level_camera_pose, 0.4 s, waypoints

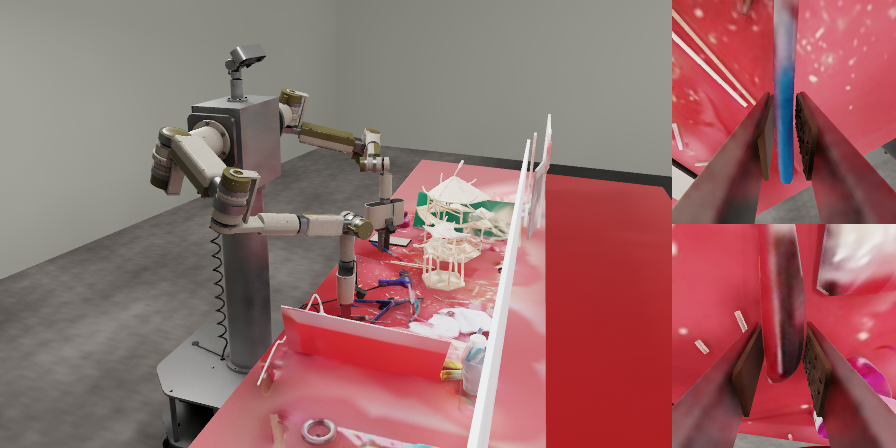R 29 837 1503, 0 100 1, -7 1 -100, 26. L 168 792 1927, 0 100 -1, -86 0 -51, 14. Camera 866, 0 34 94, 100 0 0
R507709626500600501493501400026 L542698732500600499414500449014

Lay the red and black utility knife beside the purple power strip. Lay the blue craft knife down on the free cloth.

R507703628500600501492501400000 L522698707500600500400500509000
